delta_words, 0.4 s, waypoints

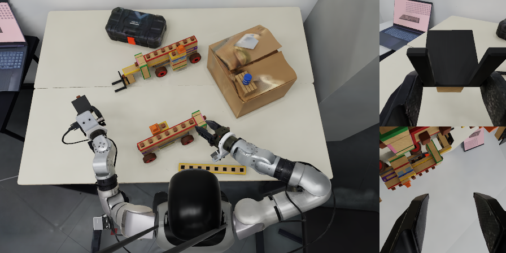R 34 823 281, -69 36 63, -72 -47 -52, 45. L -374 873 349, -52 20 83, 85 1 52, 51. Camera 1034, -1 95 32, 100 1 0

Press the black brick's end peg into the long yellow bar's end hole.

R left 12 up 18 tipnear 9 ccw 7 tipleft 27 open 11 L right 106 up 117 away 43 tipaway 21 cw 18 tipleft 12 close 40
